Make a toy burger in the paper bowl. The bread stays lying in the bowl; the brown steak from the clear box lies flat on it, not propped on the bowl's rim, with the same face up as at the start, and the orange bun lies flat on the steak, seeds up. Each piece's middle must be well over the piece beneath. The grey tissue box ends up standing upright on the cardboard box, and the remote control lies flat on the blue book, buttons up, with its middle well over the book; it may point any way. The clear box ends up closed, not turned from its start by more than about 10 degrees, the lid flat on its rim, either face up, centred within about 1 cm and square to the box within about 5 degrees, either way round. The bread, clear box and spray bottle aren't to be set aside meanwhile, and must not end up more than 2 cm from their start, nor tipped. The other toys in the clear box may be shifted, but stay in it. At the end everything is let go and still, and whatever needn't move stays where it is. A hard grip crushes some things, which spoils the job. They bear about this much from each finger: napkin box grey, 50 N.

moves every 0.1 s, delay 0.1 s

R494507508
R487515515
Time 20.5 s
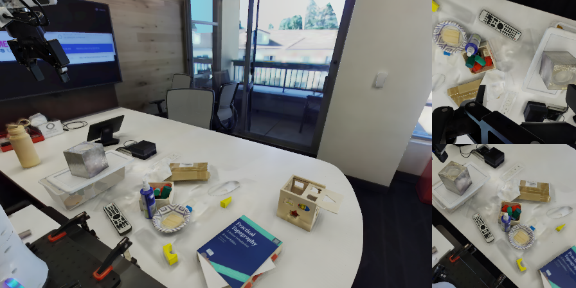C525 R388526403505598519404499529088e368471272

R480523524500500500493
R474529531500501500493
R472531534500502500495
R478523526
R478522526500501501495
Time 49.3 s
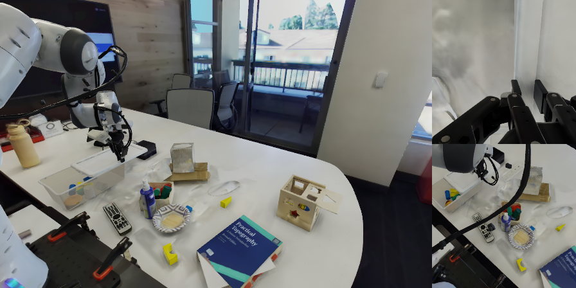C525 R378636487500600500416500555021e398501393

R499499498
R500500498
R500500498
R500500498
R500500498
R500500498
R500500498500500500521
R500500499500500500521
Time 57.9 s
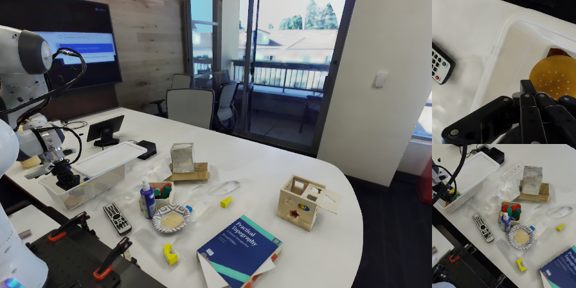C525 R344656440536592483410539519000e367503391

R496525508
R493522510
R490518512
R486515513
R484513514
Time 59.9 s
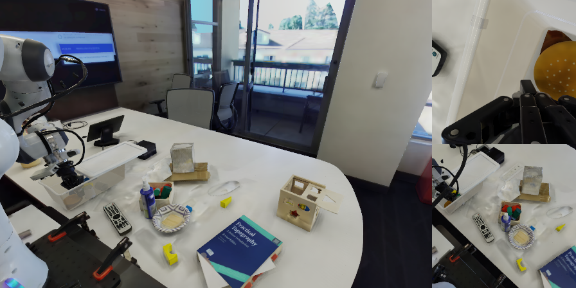C525 R345659445537592484410539521000e366507393

R499511502
R499511503
R499510503
R499510503
R498510503
R498508504
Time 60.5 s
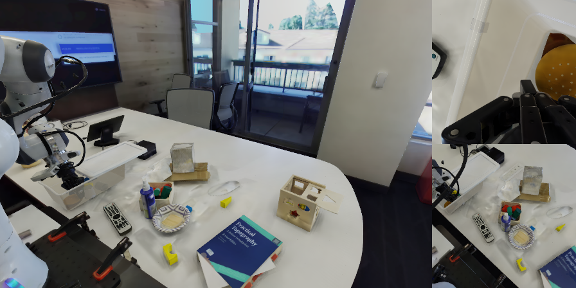C525 R346661444536592484410539520000e366508393

R498505505
R498502504
R498500503
hold
hold
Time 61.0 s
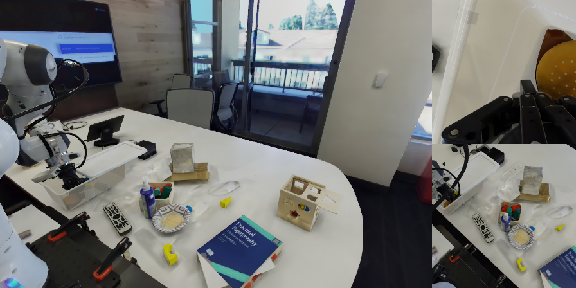C525 R345662445536592484410539520000e366510394

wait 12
R501503499
R501507499
R500509499
R500511499
R497509501
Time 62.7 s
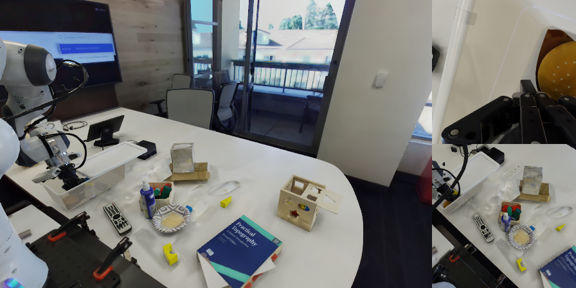C525 R345663445537592484410539520000e365510394

R495506504
R489504509
R484503513
R480504514
R478504514
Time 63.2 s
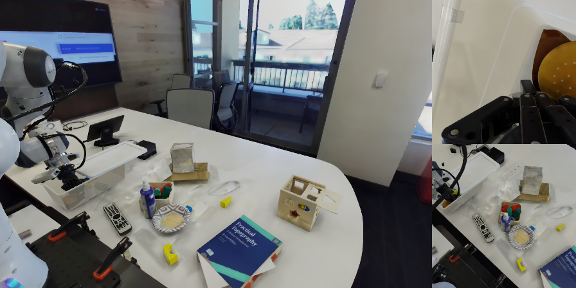C525 R343663447536592485410539519000e364512394

R476505512
R475505511
R479506507498503501500
R483506504497503501500
R490498499497503501500
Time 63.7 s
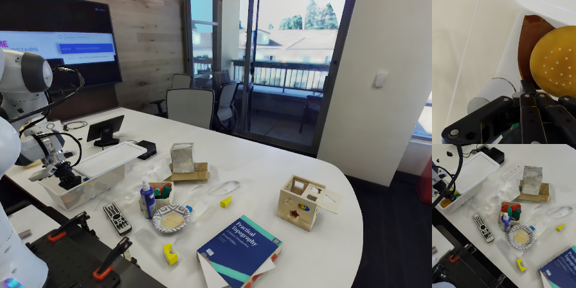C525 R338663452538592487410540519000e361514394

R495490495497503502500
R495481492497502502500
R493472490497502502500
R492466489498501505514
R492464488499500508513
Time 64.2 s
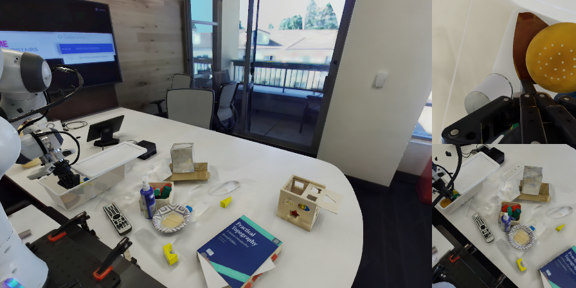C525 R336661452537592488410539520001e361513393

R492467488501498514536
R492471489503497519528
R493474489504496523540
R493474489505496524540
R493474489505495523540
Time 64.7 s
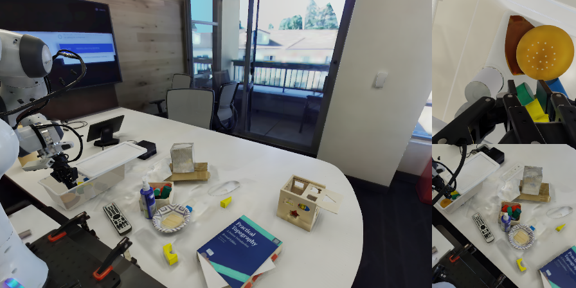C525 R332652453519598494404520517037e368502392

R492474489506495522540
R493478489504496516540
R496483490502498510533
R497487491501499505525
R496489494500499504516
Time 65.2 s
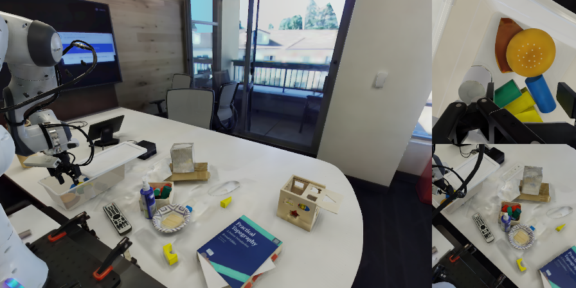C525 R331647451503600500401503514080e377496390

R496491495500500503507
R497491496
R499493497
R501495498
R501497499
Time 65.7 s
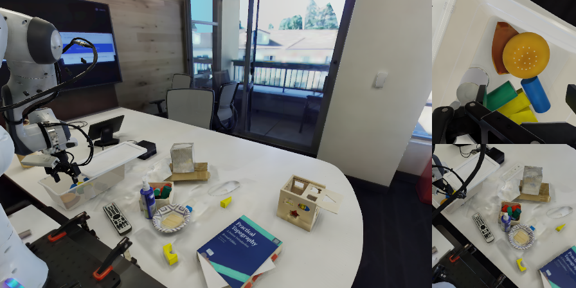C525 R330646450501600500401501514088e378495390

hold
hold
R498501500
R498501500
hold
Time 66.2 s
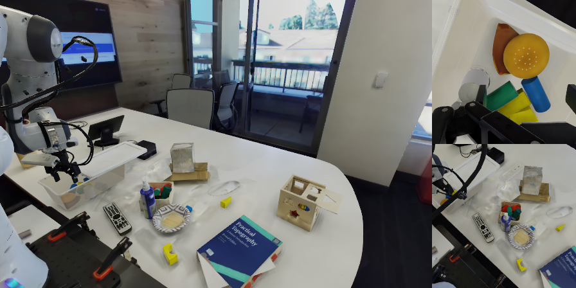C525 R330645450500600500401500514088e378494389

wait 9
R500501501
R501501501
R498511498500505499500
R496520495500510499500
R494530493500514499500
R492536492500516499500
R493536496500512499500
